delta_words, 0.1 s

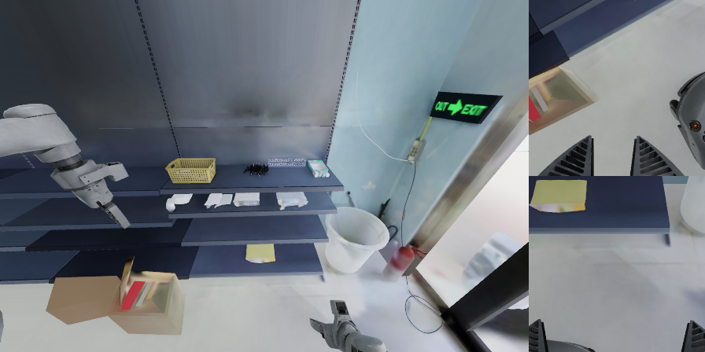R 255 860 272, 1 87 49, 100 -1 1, 119. L -510 428 413, 5 99 9, 88 0 -47, 35. Base. Camera 593, 0 50 86, 100 0 0

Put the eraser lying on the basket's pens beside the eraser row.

R right 0 tipaway 0 L right 0 open 1 B509504497
